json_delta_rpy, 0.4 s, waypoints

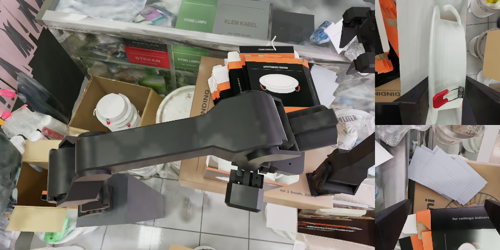R 315 -394 154, -2 0 -100, -99 11 2, 86. L 38 -67 202, 1 -20 -98, -96 27 -7, 31. Camera -53 57 684, 36 -1 -93, -7 -100 -2

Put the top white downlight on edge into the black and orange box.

{"right": {"position": {"x": -0.1, "y": 0.0, "z": 0.2}, "rotation": {"roll": 0.0, "pitch": 0.0, "yaw": -0.1}}, "left": {"position": {"x": -0.9, "y": 0.3, "z": -1.1}, "rotation": {"roll": 0.6, "pitch": -0.1, "yaw": 0.2}, "grip": 0.52}}
